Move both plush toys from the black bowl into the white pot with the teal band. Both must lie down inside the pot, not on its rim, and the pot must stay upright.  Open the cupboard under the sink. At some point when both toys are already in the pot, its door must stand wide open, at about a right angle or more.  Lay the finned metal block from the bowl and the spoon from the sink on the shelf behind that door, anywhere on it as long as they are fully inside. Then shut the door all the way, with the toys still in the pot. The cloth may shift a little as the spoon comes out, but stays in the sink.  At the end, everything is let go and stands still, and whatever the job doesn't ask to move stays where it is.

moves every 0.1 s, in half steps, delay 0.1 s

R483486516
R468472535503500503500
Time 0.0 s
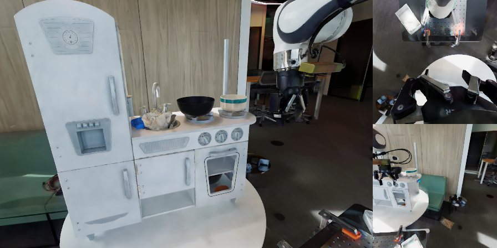C519 R578554391506599486411499454089e625459297

R441448563
R419430585505500503500
R412428589505500505500
R413436583
R421444575500502502500
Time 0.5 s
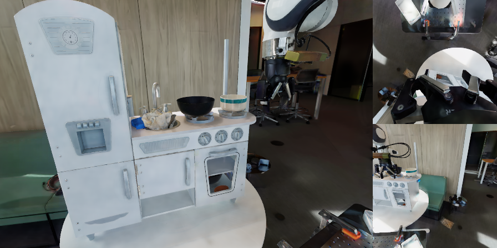C519 R567544404503600492412499452089e621457303

R441460553
R442464551496504501500
R439466553498504501500
R433462560
R443468547
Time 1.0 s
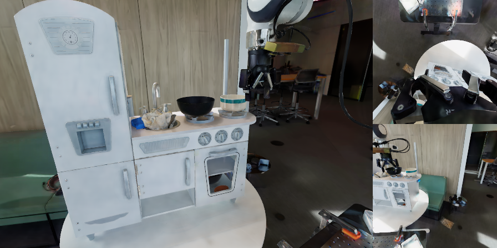C519 R557537415502600495412499452089e615456314

R439474553498504501500
R436478558
R428478564499504504500
R439482553
R436486556
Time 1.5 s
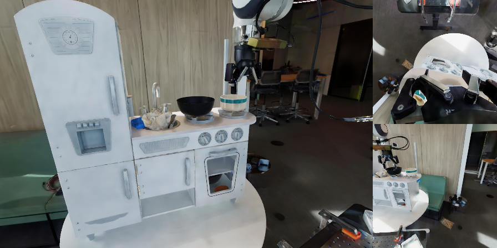C519 R547534425500600497412499452089e609457324

R433488562498504501500
R427490568500504502500
R439492555
R438496559498502501500
R434498564500502502500
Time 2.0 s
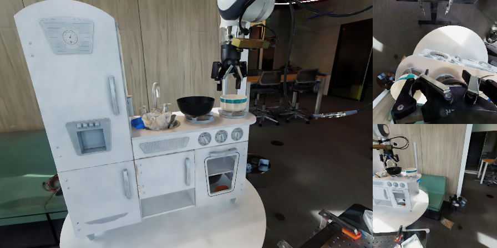C519 R537533435498600499412498452089e603459334

R429498571
R440498557
R439502561500504502500
R436502564
R431502571500504502500
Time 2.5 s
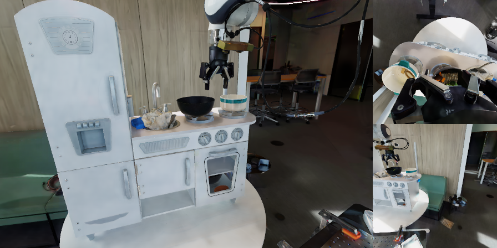C519 R526533446496600501412497452089e596464345

R442500560
R441504562500502500500
R441502563
R441502563500502500500
R446502561
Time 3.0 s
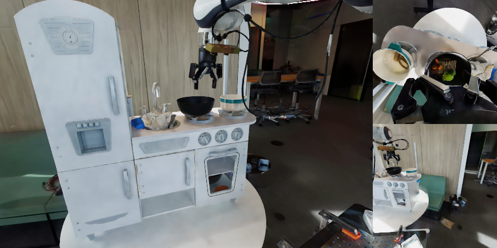C519 R516533456493600503413495452089e589470355

R460502546
R467502539500504498500
R473500534
R476500529
R479500526
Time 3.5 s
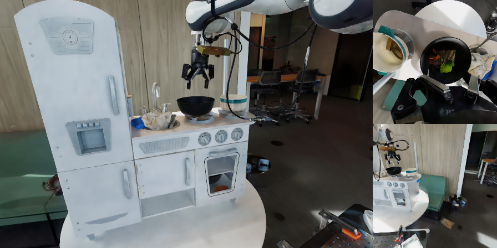C519 R510534463492600504413495452089e584478362

R482500522
R484502521
R484502521
R484502521501502496500
R487502517
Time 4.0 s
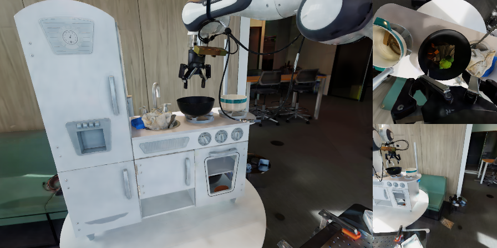C519 R506534467492600504413495451089e581482366

R493502511
R497502505
hold
hold
hold
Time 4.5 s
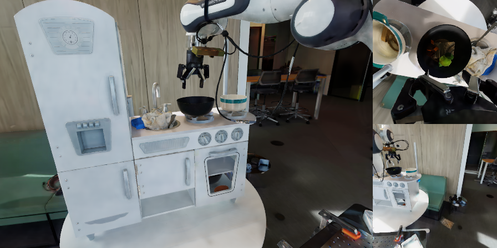C519 R505534468492600505413495451089e580485368

hold
hold
hold
hold
hold
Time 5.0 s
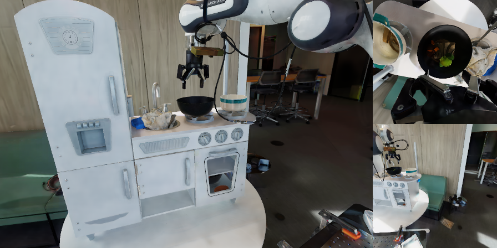C519 R505534468493600504412496452089e579486369

hold
hold
R494524490500508502476
R486548480500514502476
R483570477500514502478
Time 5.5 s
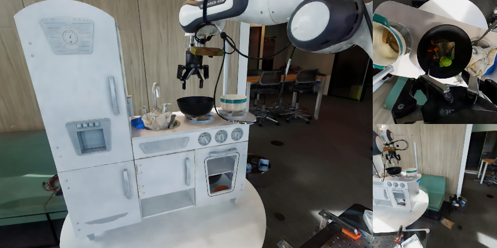C519 R505536468494600504411496455077e579486368

R485576478500512502488
R493566480501508502500
R500544484501506502500
R505532487
R509524490
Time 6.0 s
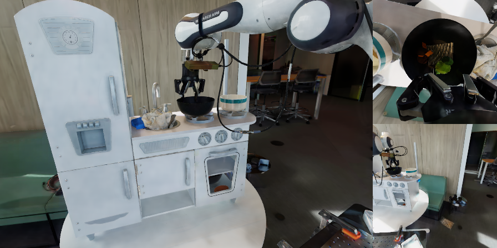C519 R501549466494600503409496460064e578486368

R508520492
R508520492
R508518492
R506518491
R506518493
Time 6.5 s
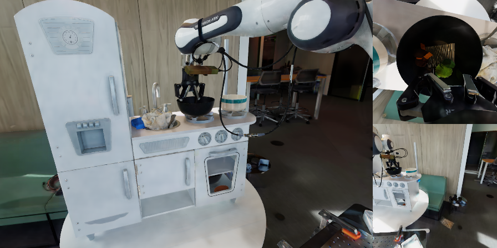C519 R501553466494600503409496460064e578486368

R506514493
R508510494
R508504494
R508500494
R508498494
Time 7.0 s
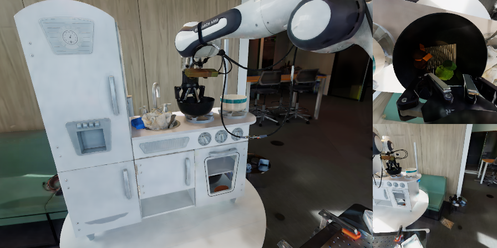C519 R501555466494600503409496460064e578486367

R508498494
R509502490
R511510488
R511516488
R510520492
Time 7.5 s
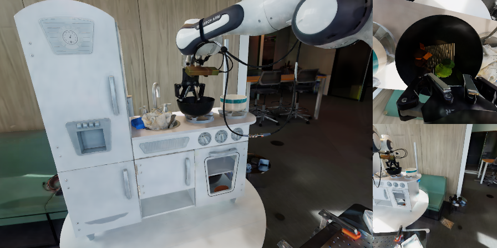C519 R501553465493600505408495460064e579484366

R505516497
R500508500
hold
R496496501
R495496503
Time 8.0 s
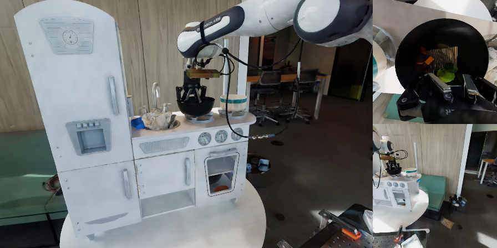C519 R502555464493600504408495461064e580483365

R495496503
R497498503
R497498503
R497498503
R497498503
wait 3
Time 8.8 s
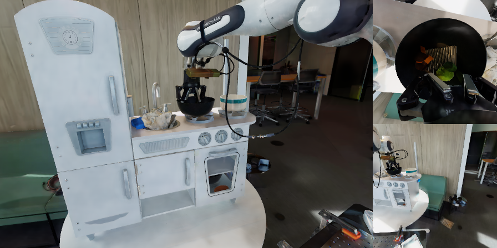C519 R502554465493600505408495461064e580483365

R498504500
R500504500
R500504500500500498460
R500504500500500498460
R500502500500500498460
R500502502500500498460
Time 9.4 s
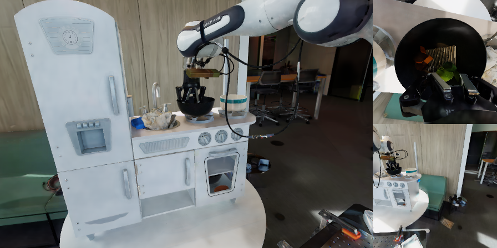C519 R502555465493600504408495460043e579483365

R501500502500500498460
R501502502500500498462
R502500500500500498462
R502500500500500500462
hold
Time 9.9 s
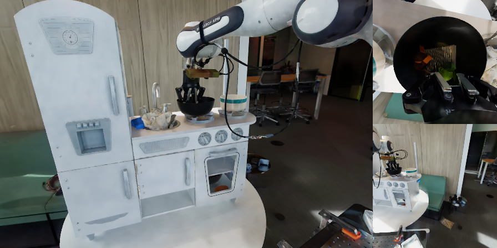C519 R501555465493600505408495460039e579483366

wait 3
R504476499
R505452497
R507410498
R509378496
R534386504499492498490
R556408514499484498490
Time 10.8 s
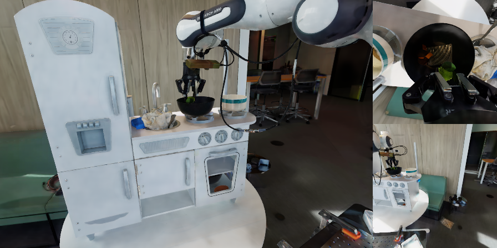C519 R503541465493600504408496460039e580483366

R567438521499480498490
R582470527499476498490
R588488528499472496490
R591496525499470496490
R596498522497468495490
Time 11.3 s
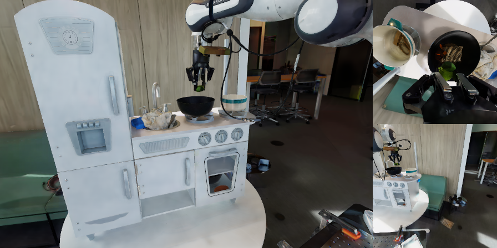C519 R516534471495600503415497447039e583483368

R599498517497468495490
R599498515497468495490
R600498513499468496490
R593498509499468496490
R583500504499472496490
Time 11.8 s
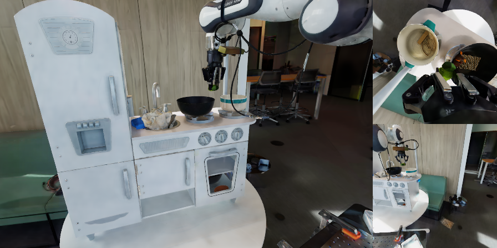C519 R534535477497600501427499432039e588482370

R570498501499476496490
R549498494499484496490
R539498491499486498490
R535498492499488498490
R535498492499488498490
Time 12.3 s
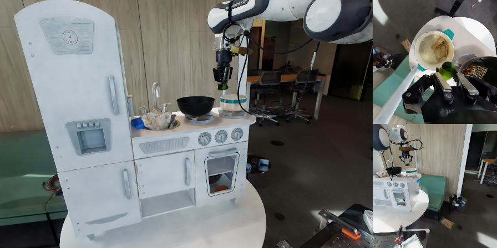C519 R542535479499600500434499425038e592481371

R534496494500490498490
R533496494500490498490
R531496493500490498490
R529496493500490498490
R529496491500492498490
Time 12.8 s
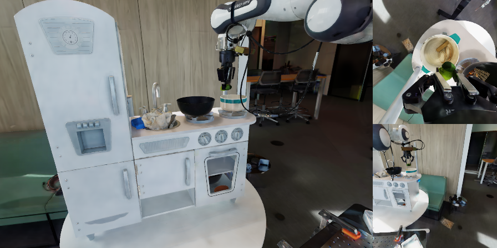C519 R546535481500600500438500421038e593481371

R523496489500494498490
R517496488
R514496487
R512496486
R512496486
